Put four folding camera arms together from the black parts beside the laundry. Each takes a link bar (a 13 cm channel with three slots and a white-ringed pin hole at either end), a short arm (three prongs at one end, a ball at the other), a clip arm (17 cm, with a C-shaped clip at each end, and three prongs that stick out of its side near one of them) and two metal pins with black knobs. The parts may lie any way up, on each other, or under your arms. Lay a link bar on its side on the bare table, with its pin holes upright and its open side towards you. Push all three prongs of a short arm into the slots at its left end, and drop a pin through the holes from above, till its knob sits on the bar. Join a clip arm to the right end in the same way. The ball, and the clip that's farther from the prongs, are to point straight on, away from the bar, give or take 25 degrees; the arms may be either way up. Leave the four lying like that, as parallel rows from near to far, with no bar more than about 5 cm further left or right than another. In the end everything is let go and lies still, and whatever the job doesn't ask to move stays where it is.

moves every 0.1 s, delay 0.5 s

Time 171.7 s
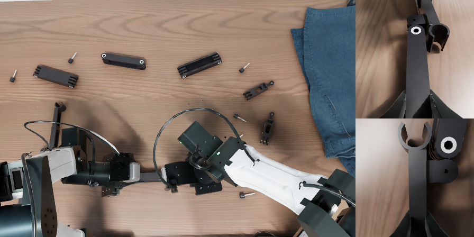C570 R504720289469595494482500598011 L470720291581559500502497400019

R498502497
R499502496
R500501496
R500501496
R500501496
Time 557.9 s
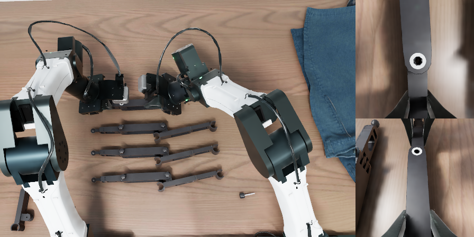C570 R474720343419559497497501600019 L447721342534594499500499400019

L500494503
L500488505502500500500
L499482507503500500500
L499477506504500500500
L495468507504498500500
L490461506505497501500
L479469499500491503500
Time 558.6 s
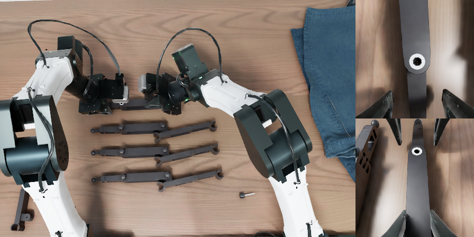C570 R474720343419559497497501600019 L447720342534594498499499400046

L470480491495486505500
L460490489492480507493
L457494489492478508493
L456495490492477509495
L456495489492477510500
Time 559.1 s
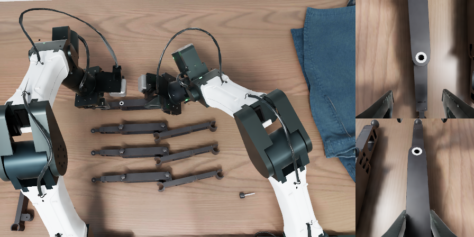C570 R474720343419559497497501600019 L446711343534594499500500400046

L456496490492477510500
L456498489492477510500
L455500490492477510500
L455503488492477511500
L455505488491477511500
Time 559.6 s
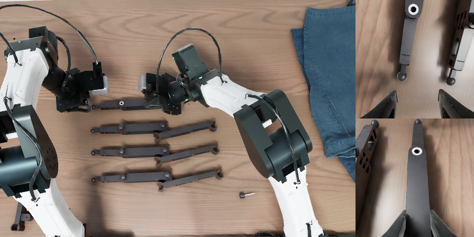C570 R474720343419559497497501600019 L433707338527596494522488403038

L455508486490477510500
L454510487489477510500
L455513485488476510500
L455514484488477510500
L455513484489477510500
